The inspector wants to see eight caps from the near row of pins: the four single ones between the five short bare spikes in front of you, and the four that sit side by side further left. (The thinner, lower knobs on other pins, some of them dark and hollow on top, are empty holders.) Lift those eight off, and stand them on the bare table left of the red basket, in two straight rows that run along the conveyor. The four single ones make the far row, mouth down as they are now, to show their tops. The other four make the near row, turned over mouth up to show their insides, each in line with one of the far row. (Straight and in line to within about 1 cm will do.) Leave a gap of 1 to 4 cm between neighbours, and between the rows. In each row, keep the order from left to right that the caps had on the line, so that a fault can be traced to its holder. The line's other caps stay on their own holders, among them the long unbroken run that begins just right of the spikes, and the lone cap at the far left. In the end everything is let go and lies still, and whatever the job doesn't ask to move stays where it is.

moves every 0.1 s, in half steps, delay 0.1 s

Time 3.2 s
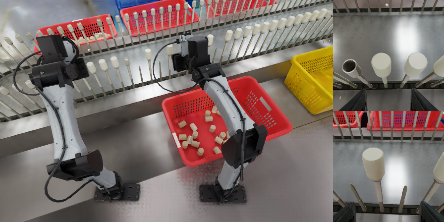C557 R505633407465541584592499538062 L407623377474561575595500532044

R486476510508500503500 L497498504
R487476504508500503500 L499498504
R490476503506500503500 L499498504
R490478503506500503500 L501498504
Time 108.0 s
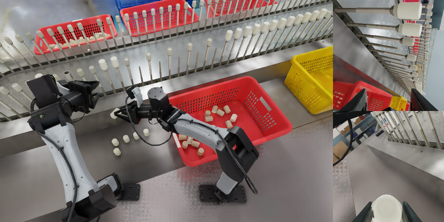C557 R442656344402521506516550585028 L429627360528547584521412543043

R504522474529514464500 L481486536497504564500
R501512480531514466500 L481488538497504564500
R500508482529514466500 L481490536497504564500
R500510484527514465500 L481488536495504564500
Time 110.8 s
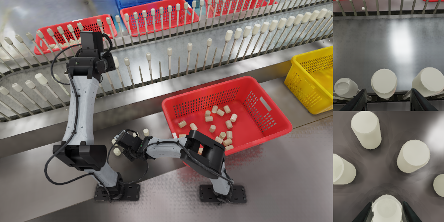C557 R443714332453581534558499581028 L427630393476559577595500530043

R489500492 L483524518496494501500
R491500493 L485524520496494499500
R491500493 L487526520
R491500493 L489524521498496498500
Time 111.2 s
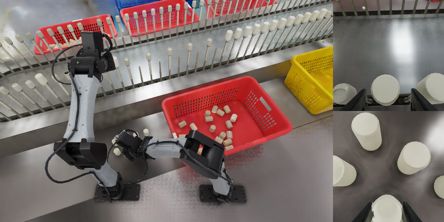C557 R443714332453581534558499581028 L426632395475559577595500531043

R491500493 L490520515
R491500493 L491516509
R493500495 L493514507
R495500495 L491512507
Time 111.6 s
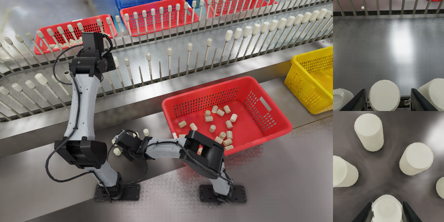C557 R443714332453581534558499582028 L425633396476559577595499531043

R496500497 L491512507
L491512507
L491512507
L491512507
L493512505
L495508503
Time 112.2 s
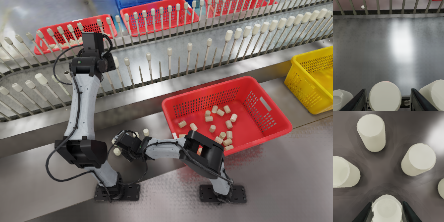C557 R442714331453581535558499582028 L425634397476560576595499531043

L496504501
hold
hold
hold
R500500500500500502515 L498502502500498500495
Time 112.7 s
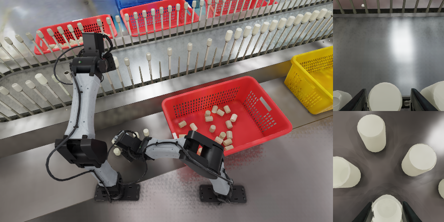C557 R442714331453581534558499582028 L425634397476560576595499531043

R500500500500500500515 L498500500500498500495
R502500498500500500508 L498502500498498502491
L498500500500498502491
L498500500500500502491
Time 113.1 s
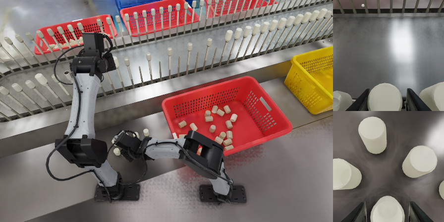C557 R442714331452581535558499582042 L425634397475560576595499532031

L498498498500500502491
L500498498500500500491
L500498498500500500491
L500498498500500500495
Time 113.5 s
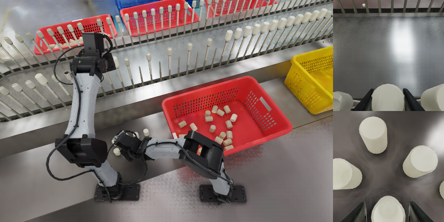C557 R442714331452581535558499582042 L425634397475560576595499532027

L500498498500500500495
R502480500501500504500 L500498498500500500495
R500460502503500508500 L500498498500500500506
R498436502504500513500 L500478498504500503500
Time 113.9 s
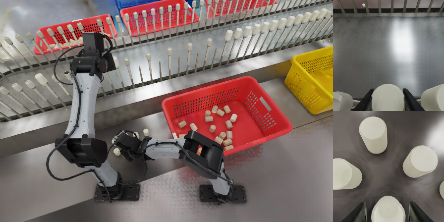C557 R442714331452581535558499582042 L425634397475560576595499532027

R495414503506500517500 L500458498508500503500
R500392502505500519500 L503436490513500506500
R506382501506500517500 L506420483519500507500
R508376501504500515500 L509426465520498501500
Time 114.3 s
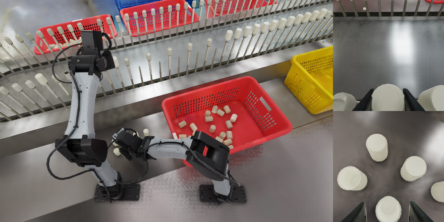C557 R443704331448578536558501582042 L424630397474558578595498533027

R506368503504500515500 L513428449521498495500
R503384505504500515500 L516430444521498493500
R505386511503496525524 L518450444519496478500
R508388515500492530524 L519478450513494465500
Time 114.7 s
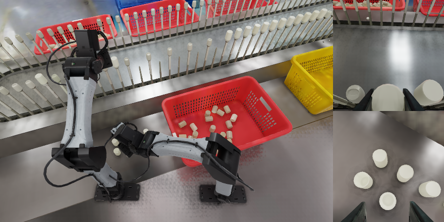C557 R443690331445575537558502582054 L425622390474552582594492535027

R509410511499492524511 L517492468508496469500
R508422515500488528500 L517498468505498462500
R504430513499484534500 L514498459506496456500
R510434514499482536500 L515496452507496448500
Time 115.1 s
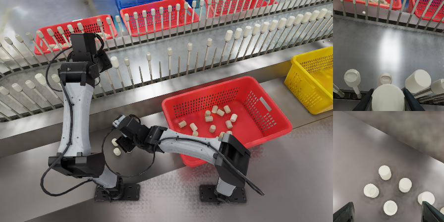C557 R443678334432565535554512583065 L426623386481555582589475537027

R517442508497480534500 L519490448510496445500
R515446506495478534500 L521490448510496443500
R516448504495476536500 L523494449510496443500
R518448502497476536500 L525496451508496443500
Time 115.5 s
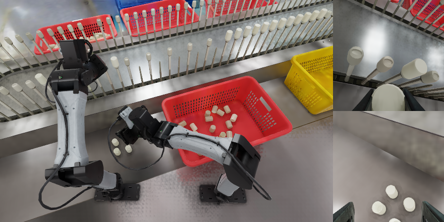C557 R443670338419550529546524586065 L426624379491556583577452541027

R516448498495476536500 L525494453510496443500
R516446498495476536500 L526492455510498443500
R516446498493476535500 L526492455510498443500
R518448498493476535500 L526492455510498441500
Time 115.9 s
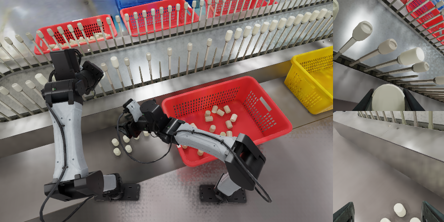C557 R444662341408532522532532589065 L427625373502554584559431543027

R521448497491476535500 L526492455510498441500
R521450497491478535500 L529492453510500441500
R518456498489478533500 L529492453510500443500
R518464500488478531500 L531486450510500443500
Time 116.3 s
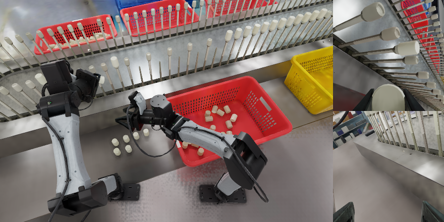C557 R445650343401509514516536592065 L428626366513548587535416542027

R516476504486478528500 L534480444512502445500
R513488508482478526500 L536476442513502447500
R513494510481478524500 L536476442515502450500
R513492512481478524500 L538480445515504450500
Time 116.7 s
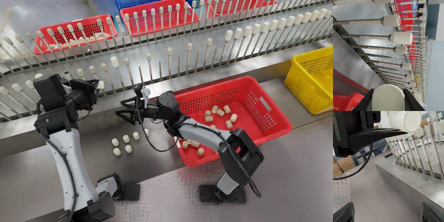C557 R446641345401486504499538593065 L429624358520538590510408537027

R512492514481480522500 L536484444513504451500
R510492516481480520500 L538488445511504451500
R511484520483482522500 L538488447511506451500
R495468522487484522500 L520510474499506449500
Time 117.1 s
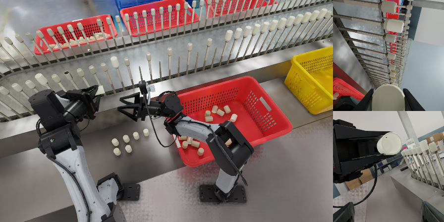C557 R448637346405470495483539590065 L432623350525525593488405529027

R481456522489486521500 L504530501489506448500
R464458515492490513500 L500532512487506462500
R458466510493496507500 L505520509491506477500
R455472504 L510500499497506490500
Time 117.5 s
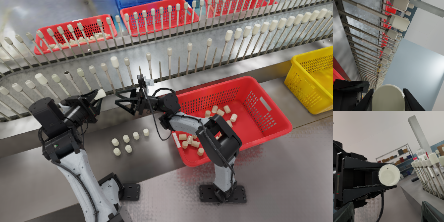C557 R443631349408461491474540588065 L431627350530525592469411534027

R465480505 L511492495503506496500
R472484510 L509492495
R476486511502506502500 L509494495
R477488509504506503500 L506494497
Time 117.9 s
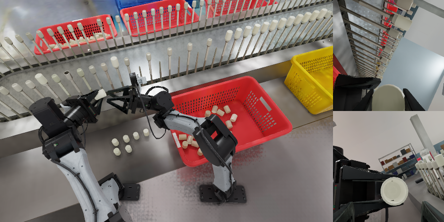C557 R438628348408461490473542586065 L432627350531524592468412534027

R479488507504506503500 L506494497
R481490509502506500500 L506494497
R481490509500504500500 L506494497
R481488509500504502500 L506494497
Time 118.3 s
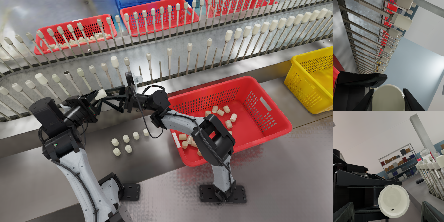C557 R435627348408461490473543586065 L432627350532524592468412534027

R485492508 L506496497
R489496509 L505496497
R493498509 L502496498
R495498509 L502496498
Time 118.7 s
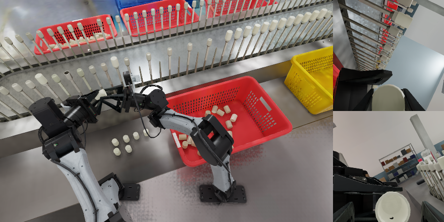C557 R434626348409461490472543586065 L432627350533524591468412534027

R495496509 L502496498
R495496509 L502496498
R495496507
R495498507 L502496498
R495498507 L502496498
R495498509 L502496498
R495498509
R495498509
R495498507
R495498507
R497500506
R497500506
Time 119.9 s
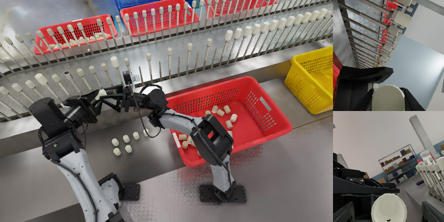C557 R433626348409460491473543586065 L432626350533523591468412534027

R497500506
R497500506
R497500506
R497500506
R497498504
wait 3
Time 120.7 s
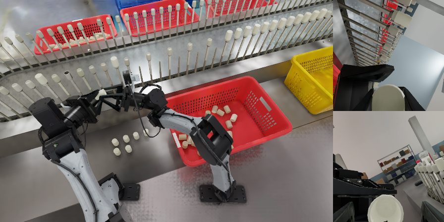C557 R433626349409460492474543587065 L432626350533523591468412534027

hold
R500500500500500500495
R500500500500500500495
R500500500498500500491
R500500500498500500491
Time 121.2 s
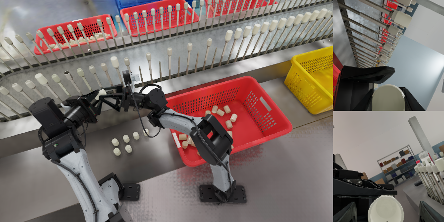C557 R433626349409460492474543587057 L432626350533523591468412534027

R500500500500500500491
R500500500500498500491
R500500500500498500491
R500500500500498500491
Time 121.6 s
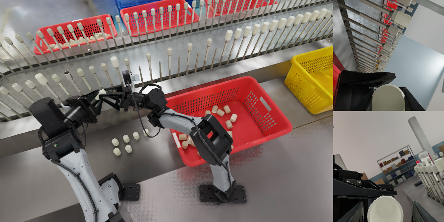C557 R433626349409460492474543587043 L432626350533523591468412534027

R502500498500498500491
R502500498500498500491
R502500498500498500491
R502500498500498500491
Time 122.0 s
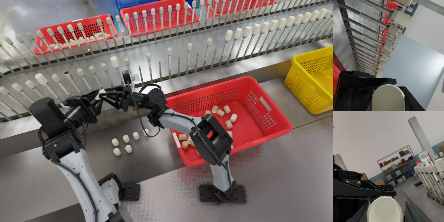C557 R433626349409460492474543587030 L432626350533524592468412534027

R502500500498500500491
R502502500498500500491
R502502500498500500495
R502502500498500500495
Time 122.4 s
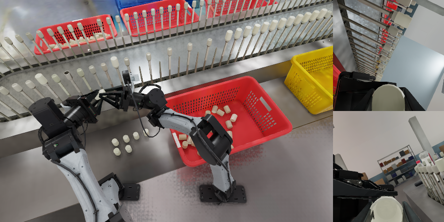C557 R433626349409460492474542587028 L432626350533524592468412534027

R502502500498500500495
R502502500498500500506
L500500500500500500521
L500500500500500500521
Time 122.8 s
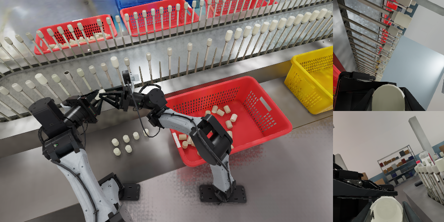C557 R433626349409460492474542587028 L432626350533523592468411534036

L500502500500500500511
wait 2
L500504500
R529508506500500498500 L476508495497500504495
R559514512501500496500 L453514488497502508495
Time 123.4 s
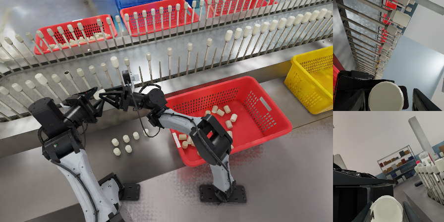C557 R433627349409460492474543586028 L432626349532523592469411534045

R555508510 L457514492499502508500
R554518505503504480500 L476500513502508527500
R544532488506508469500 L503496525501512538500
R539532469515508462500 L508498533497512548500
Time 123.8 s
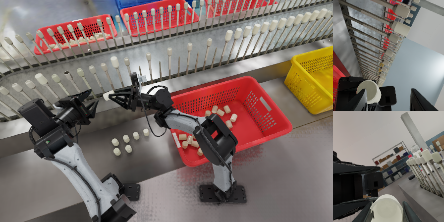C557 R440637352404472498483554583028 L427625349533527591477409535043

R533522462527510463500 L505508539493508552500
R529524468531510464500 L498514542490504555500
R526530471531510464500 L494514544488502557500
R523534479531512464500 L492516543488500557500
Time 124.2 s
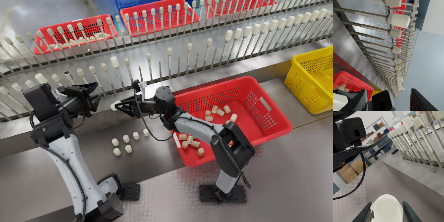C557 R444646348400499502501555584028 L432624355533537587504407538043

R521534479531514462500 L490516543490500557500
R517532476531512462500 L490518543490500559500
R517530478531512462500 L490516541490500559500
R514528484529512462500 L490512541492500559500
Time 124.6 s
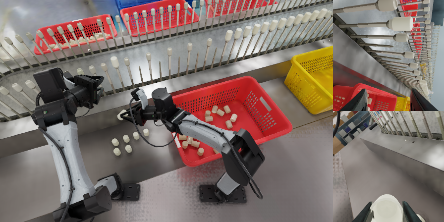C557 R447659344404527508521549585028 L434624362526547584530413540043

R514524488529514462500 L490514541490500559500
R511516493529514464500 L488516541488500559500
R511506495529512466500 L488514543490500561500
R510502497529512466500 L488512543490500561500
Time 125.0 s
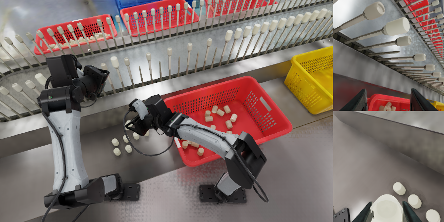C557 R451672340416553515538536585028 L437623369517555582554426539043

R510506499527512463500 L488514541490500561500
R510512499525514463500 L486514541490500561500
R508520501522514461500 L489512539490500561500
R508540503518514460500 L489510539490500559500
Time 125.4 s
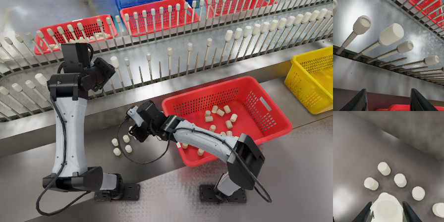C557 R454678337432570524550520585028 L439623375505560580574444537043

R507558505515514462500 L487510537490500557500
R507548505512510469500 L484512528491498547500
R505552505509508479500 L485512522492498543500
R503558505508504485500 L485512520491498539500
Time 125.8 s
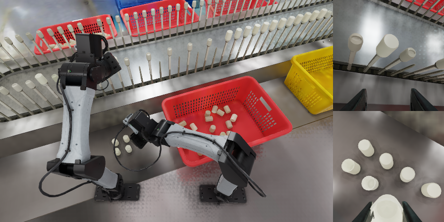C557 R456689336448580531557505582028 L440622380494561579586463535043

R504574499506504487500 L489510523490498541500
R509572491500502486500 L489514519491498533500
R509576491497500490500 L491516519491498533500
R505576493 L491512519491498535500
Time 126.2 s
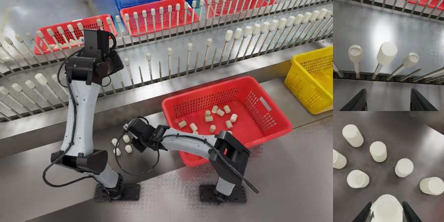C557 R456699336453582533558500582028 L440622383487561578591477533043

R507590491497500494500 L493510521491500537500
R510574487495500491500 L492514517490498531500
R510566487495500493500 L483532536490498531500
R506556489498500498500 L479542550492498529500
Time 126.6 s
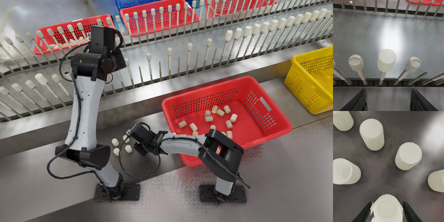C557 R458710335455583533558499581027 L440622386481560578594490531043

R508556489 L479548554492498527500
R499538492498498498500 L476562545487496522500
R486510500 L475564537486494516500
R481502503500498502500 L473562533486494512500
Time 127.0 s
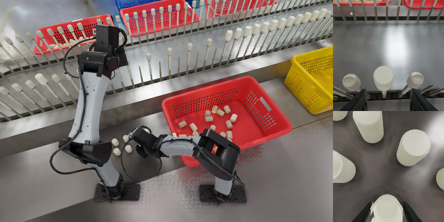C557 R458715335454582534559499581027 L440624394478556580596497529043

R477498505501498504500 L472558526486492510500
R477496505 L477554523487492508500
R482496502 L483552520487494506500
R484496502 L485552520490494503500
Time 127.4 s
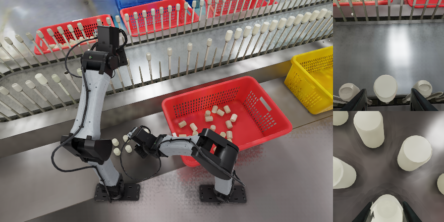C557 R457715336453581535559499581027 L438627397476557579596499530043

R484496500 L485552518490494501500
R484496500 L487554518488494498500
R486496500 L490552517488494498500
R486496500 L492548515488494498500
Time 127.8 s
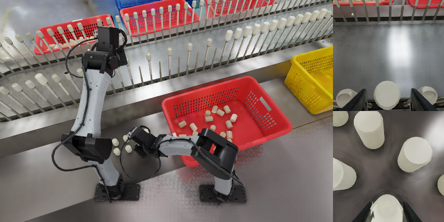C557 R456715336453581535559499581027 L437629399476557579595498530043

R486496500 L492544511490494499500
R486496500 L493540507490494501500
R486496500 L491538505492494501500
R488496498 L491538505490494501500
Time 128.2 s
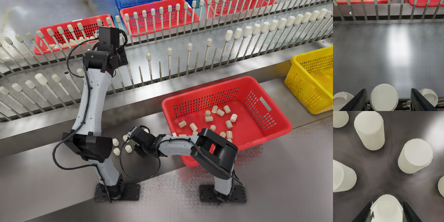C557 R456715336453581535559499581027 L438629400477557579595498530043

R492496497 L492538503490494501500
R494496497 L490536503490494501500
R498496500 L490536503490494501500
L492536503490494501500
